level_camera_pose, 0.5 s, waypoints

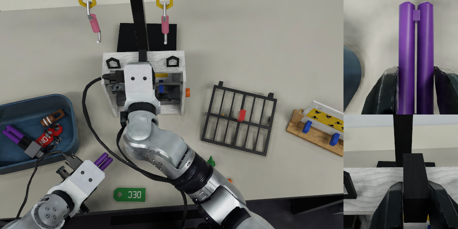R -57 526 344, -3 22 97, 100 0 3, 16. L -173 652 154, 24 75 62, 69 32 -65, 26. Camera 709, 0 91 41, 100 0 0
R486632336497522597600500503016 L457663288524575562569532435026

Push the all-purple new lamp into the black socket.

R486632336497522597600500503000 L467659295528539588541578453012
